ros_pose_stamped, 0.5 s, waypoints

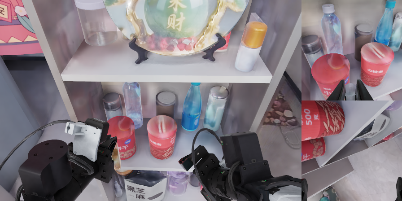R 331 -80 116, 51 44 -74, -46 -59 -67, 97. L 361 129 213, 91 -32 -27, -33 -94 0, 13. Camera 53 2 625, 74 6 -67, 6 -100 -3
right_pose: {position: {x: 0.3308, y: -0.0798, z: 0.1157}, orientation: {x: -0.873, y: 0.325, z: -0.175, w: 0.317}}
right_gripper: {position: 0.0968}
left_pose: {position: {x: 0.3609, y: 0.1285, z: 0.2130}, orientation: {x: 0.784, y: -0.134, z: 0.597, w: 0.103}}
left_gripper: {position: 0.0133}

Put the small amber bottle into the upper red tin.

right_pose: {position: {x: 0.3459, y: -0.0717, z: 0.1058}, orientation: {x: -0.892, y: 0.187, z: -0.336, w: 0.237}}
right_gripper: {position: 0.0978}
left_pose: {position: {x: 0.3596, y: 0.1288, z: 0.2111}, orientation: {x: 0.786, y: -0.135, z: 0.595, w: 0.102}}
left_gripper: {position: 0.0000}
